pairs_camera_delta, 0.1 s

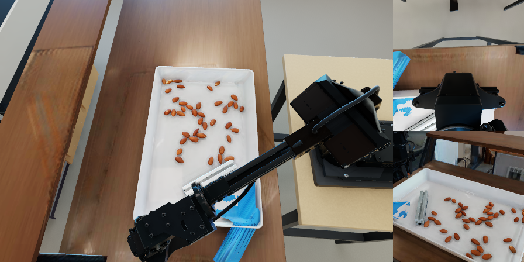R -58 194 454, -2 46 89, -100 -8 2, 11. Camera 541, 0 -44 -90

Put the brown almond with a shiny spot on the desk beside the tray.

position x=+4 y=+9 z=+16 rotation rx=+0.4 ry=+0.5 rz=-0.7 grip=-11
